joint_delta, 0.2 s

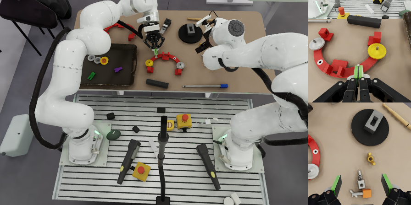R joints 19 -16 4 -158 2 171 -16, 468 -225 107, 45 17 -88, 60 -79 16, 88. L joints -8 59 -29 -60 -11 73 139, 465 39 28, -80 -16 -57, -20 98 0, 5. Camera -313 9 1073, 41 2 -91, 4 -100 -1

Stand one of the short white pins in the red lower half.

L498502501503500500500515
